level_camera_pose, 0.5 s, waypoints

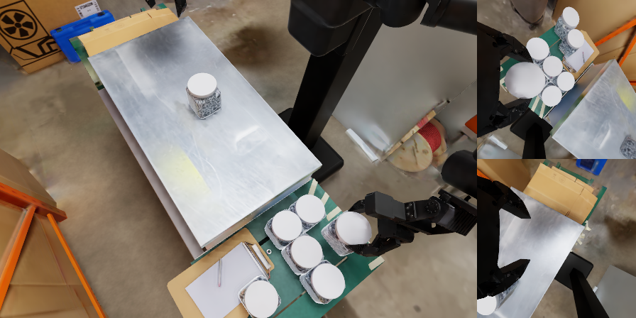R -232 606 846, 0 100 0, 90 0 -43, 102. L 315 733 151, -39 92 7, 20 0 98, 89. Camera 929, 1 90 44, 100 -2 0
R442651462500600500590500457102 L579683288461592507520500598089

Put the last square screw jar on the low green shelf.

R442651462500600501590501456103 L576695289460591508519500598068
